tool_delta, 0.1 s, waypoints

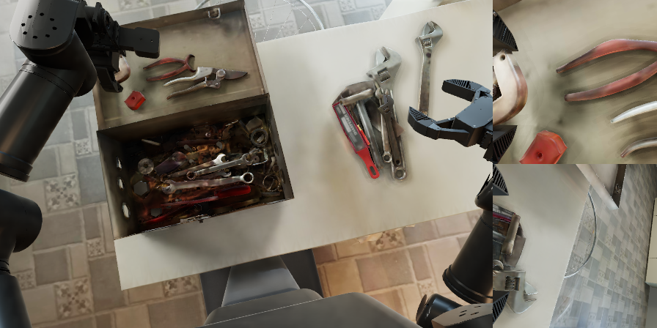R 373 578 231, -49 57 66, 81 2 59, 94. L -323 670 329, -15 99 6, -4 5 -100, 81. Camera 772, 0 99 14, 100 0 0

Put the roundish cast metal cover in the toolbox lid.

L500501514499500499458
